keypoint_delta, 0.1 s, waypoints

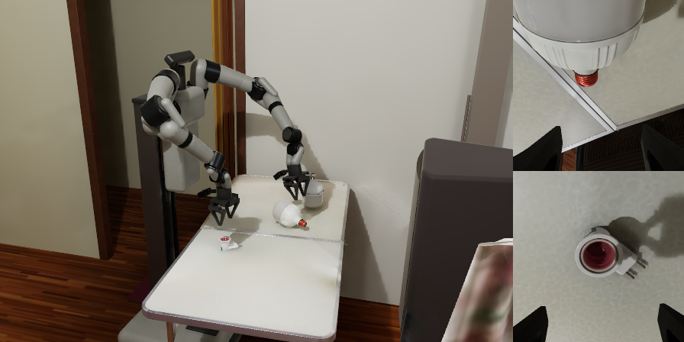R -119 784 1618, 1 100 -1, 49 0 87, 69. L 178 764 1796, 21 96 -18, 69 -2 72, 50. Camera 914, 0 34 94, 100 0 0

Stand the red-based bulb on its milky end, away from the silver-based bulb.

R498512502502500495495500508 L504508489487504503493503510
